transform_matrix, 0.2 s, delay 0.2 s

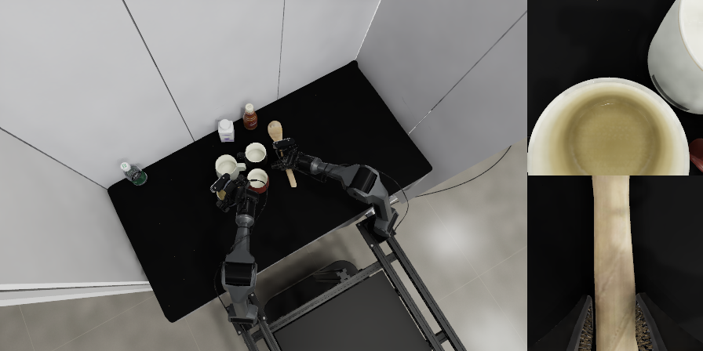R 409 -137 13, 29 -8 -95, -27 -96 0, 22. L 406 131 82, 45 15 -88, 34 -94 1, 96. Camera 63 186 1414, 24 -15 -96, -52 -85 0
right matrix: 0.918 -0.272 0.289 0.409 -0.259 -0.962 -0.082 -0.137 0.301 0.000 -0.954 0.013; gripper: 0.022
left matrix: 0.823 0.342 0.454 0.406 0.305 -0.940 0.155 0.131 0.480 0.011 -0.877 0.082; gripper: 0.096

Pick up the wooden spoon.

right matrix: 0.923 -0.265 0.280 0.409 -0.251 -0.964 -0.085 -0.136 0.293 0.008 -0.956 0.007; gripper: 0.000
left matrix: 0.823 0.322 0.469 0.404 0.287 -0.947 0.146 0.130 0.491 0.014 -0.871 0.110; gripper: 0.095
